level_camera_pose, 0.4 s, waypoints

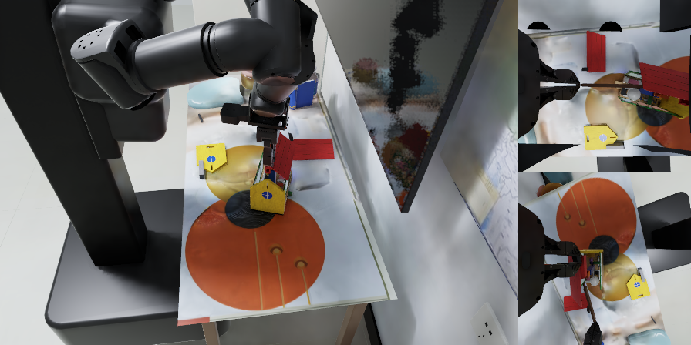R 30 809 848, 3 99 16, 20 -17 97, 15. L 60 883 1157, -1 100 0, -100 -1 -3, 5. Camera 1032, 0 71 70, 100 0 0
R508702462503599516520483597015 L515721539499600500400499497005

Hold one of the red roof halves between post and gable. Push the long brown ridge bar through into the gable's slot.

R508702462503599516520483597000 L520720539499600501400499509000
